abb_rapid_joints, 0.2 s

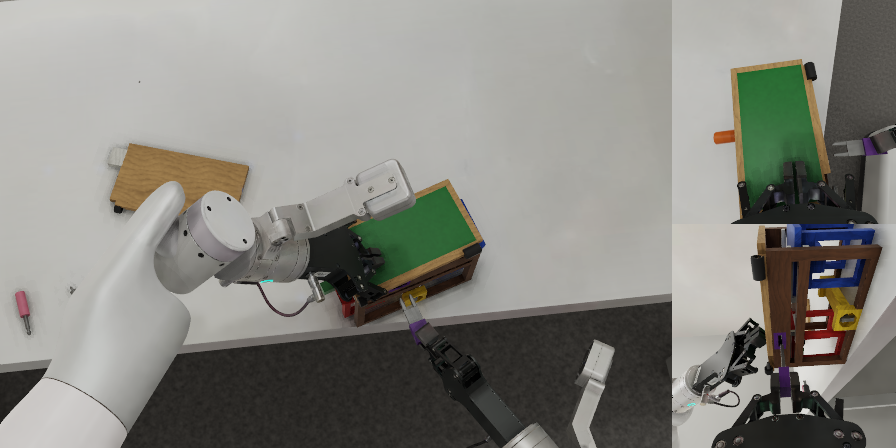R joints -10 11 -22 -84 93 10 18, 456 -41 87, 86 52 -3, -2 -2 -100, 9. L joints -63 25 76 -59 -34 25 -46, 542 10 115, 16 -63 -76, -97 -25 0, 3. Camera 193 89 1060, 38 -5 -92, -12 -99 0
T_ROB_R: MoveAbsJ [-9.9,10.8,-21.5,-83.9,93.4,10.4,18.3], vmax, fine, tool0;
T_ROB_R: g_MoveTo 9.4;
T_ROB_L: MoveAbsJ [-62.6,24.8,76.2,-59.2,-34.2,24.8,-46.3], vmax, fine, tool0;
T_ROB_L: g_MoveTo 3.0;

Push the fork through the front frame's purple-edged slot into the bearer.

T_ROB_R: MoveAbsJ [-8.8,10.8,-21.4,-82.9,93.9,11.4,18.5], vmax, fine, tool0;
T_ROB_R: g_MoveTo 0.0;
T_ROB_L: MoveAbsJ [-62.3,24.7,76.5,-59.0,-34.0,25.0,-46.2], vmax, fine, tool0;
T_ROB_L: g_MoveTo 2.9;
